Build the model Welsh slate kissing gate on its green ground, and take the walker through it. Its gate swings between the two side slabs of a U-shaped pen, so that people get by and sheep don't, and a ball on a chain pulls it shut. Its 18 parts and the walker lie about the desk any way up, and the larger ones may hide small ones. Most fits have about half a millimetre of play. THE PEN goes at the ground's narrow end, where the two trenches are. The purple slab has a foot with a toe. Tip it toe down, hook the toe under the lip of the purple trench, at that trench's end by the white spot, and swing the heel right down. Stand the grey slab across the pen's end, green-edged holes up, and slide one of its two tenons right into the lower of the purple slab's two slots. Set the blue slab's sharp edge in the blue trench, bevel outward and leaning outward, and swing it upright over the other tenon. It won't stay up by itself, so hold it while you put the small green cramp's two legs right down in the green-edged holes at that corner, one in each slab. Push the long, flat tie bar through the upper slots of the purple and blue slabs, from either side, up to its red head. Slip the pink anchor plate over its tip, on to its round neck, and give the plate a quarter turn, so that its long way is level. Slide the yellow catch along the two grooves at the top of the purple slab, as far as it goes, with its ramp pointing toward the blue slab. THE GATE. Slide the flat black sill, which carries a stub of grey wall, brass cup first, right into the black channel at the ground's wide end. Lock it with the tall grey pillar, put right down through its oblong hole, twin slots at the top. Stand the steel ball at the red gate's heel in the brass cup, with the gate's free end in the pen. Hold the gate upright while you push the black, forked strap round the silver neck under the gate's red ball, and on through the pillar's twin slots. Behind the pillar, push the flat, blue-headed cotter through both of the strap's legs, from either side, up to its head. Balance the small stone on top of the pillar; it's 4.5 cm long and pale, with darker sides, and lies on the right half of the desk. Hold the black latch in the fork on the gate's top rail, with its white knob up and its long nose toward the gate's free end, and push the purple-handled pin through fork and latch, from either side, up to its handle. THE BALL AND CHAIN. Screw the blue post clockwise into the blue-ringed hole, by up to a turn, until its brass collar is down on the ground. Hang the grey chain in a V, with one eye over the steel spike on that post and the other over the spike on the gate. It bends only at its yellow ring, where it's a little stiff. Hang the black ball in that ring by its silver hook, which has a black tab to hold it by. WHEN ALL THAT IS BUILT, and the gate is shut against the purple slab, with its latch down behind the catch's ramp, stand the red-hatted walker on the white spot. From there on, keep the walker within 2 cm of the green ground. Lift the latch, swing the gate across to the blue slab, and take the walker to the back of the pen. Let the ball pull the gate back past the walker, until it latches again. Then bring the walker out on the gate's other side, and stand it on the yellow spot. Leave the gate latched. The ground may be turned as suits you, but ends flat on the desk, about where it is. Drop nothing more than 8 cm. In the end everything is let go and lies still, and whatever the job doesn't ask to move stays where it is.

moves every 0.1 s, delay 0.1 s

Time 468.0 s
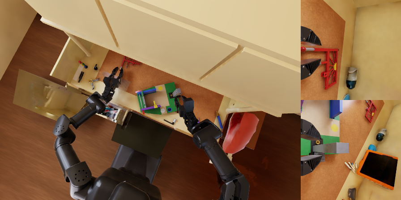C583 R549741282484571569598500522031e588669167 L445771343530528591595496470027e379720225

L500501507502500501500
L501500506
L501501505
L501500505
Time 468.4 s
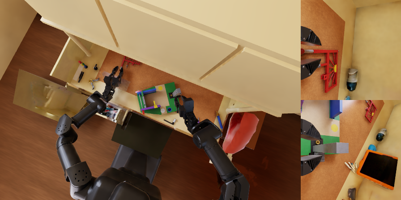C583 R549741282484571569598500522031e588669167 L445773345529527592596497471027e381722226

L501500504
L501499504
L501499504
L501500504
